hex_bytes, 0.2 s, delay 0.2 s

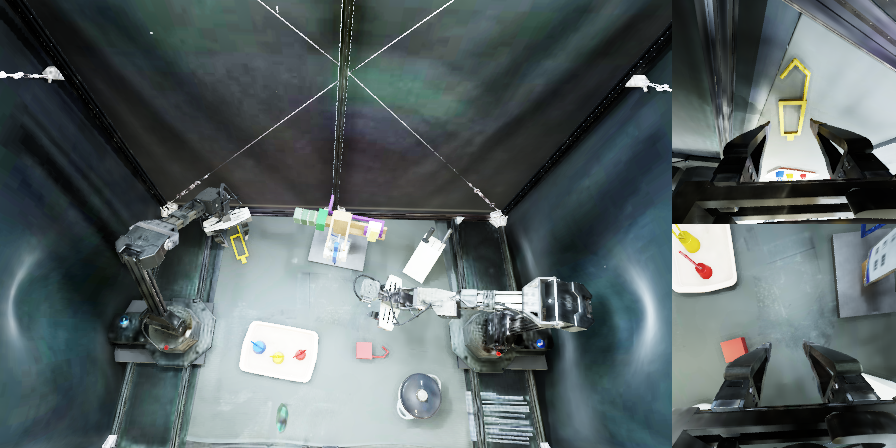R 140 1129 276, -48 87 13, 27 0 96, 45. L -308 1204 513, 11 97 -24, 92 -1 39, 59. Camera 1227, 3 90 44, 100 -3 0

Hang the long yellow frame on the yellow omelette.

8008008008008008004918037FB85580080080005F
